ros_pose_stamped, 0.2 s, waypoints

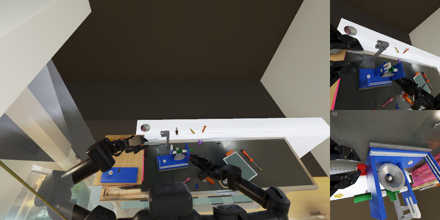R 488 -217 41, 69 58 -44, 52 4 86, 25. L 466 110 287, 47 -55 -69, -88 -20 -44, 22. Camera -85 24 1179, 68 -4 -73, -3 -100 2
right_pose: {position: {x: 0.4877, y: -0.2169, z: 0.0410}, orientation: {x: 0.471, y: 0.706, z: 0.507, w: 0.148}}
right_gripper: {position: 0.0252}
left_pose: {position: {x: 0.4659, y: 0.1099, z: 0.2865}, orientation: {x: 0.668, y: -0.629, z: 0.394, w: 0.043}}
left_gripper: {position: 0.0219}

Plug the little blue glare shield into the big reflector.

right_pose: {position: {x: 0.4859, y: -0.2170, z: 0.0401}, orientation: {x: 0.471, y: 0.707, z: 0.507, w: 0.147}}
right_gripper: {position: 0.0263}
left_pose: {position: {x: 0.4661, y: 0.1098, z: 0.2866}, orientation: {x: 0.669, y: -0.629, z: 0.394, w: 0.043}}
left_gripper: {position: 0.0223}
